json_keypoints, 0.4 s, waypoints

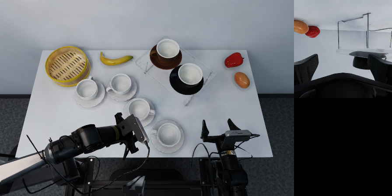R 180 -291 144, 95 2 -31, -4 100 -4, 99. L 134 28 219, 28 -57 -77, 89 45 -1, 34. Camera -6 -1 881, 37 0 -93, 0 -100 0
{"right": {"points": [65.6, -294.2, 181.3, 181.7, -351.0, 146.1, 177.4, -231.7, 141.7]}, "left": {"points": [100.9, 97.1, 311.6, 158.4, 40.4, 218.9, 110.5, 16.4, 219.4]}}

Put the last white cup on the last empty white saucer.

{"right": {"points": [65.6, -294.3, 181.5, 181.8, -351.4, 146.6, 177.4, -231.8, 141.7]}, "left": {"points": [100.1, 98.2, 310.5, 158.1, 42.0, 217.8, 109.8, 17.7, 218.0]}}
